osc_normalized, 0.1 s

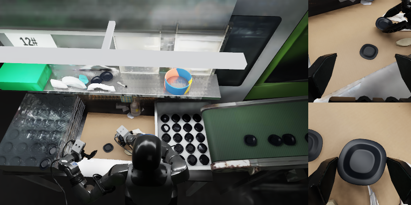R 272 187 51, 41 53 -74, 79 -61 0, 65. L 157 343 162, 70 -39 -59, -46 -89 4, 82. Camera -199 -20 1167, 56 1 -83, 3 -100 1

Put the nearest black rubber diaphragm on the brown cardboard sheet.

[-0.004, 0.007, -0.024, -0.005, -0.005, -0.005, -0.41, 0.000, 0.000, 0.000, 0.000, 0.000, 0.000, -1.00]
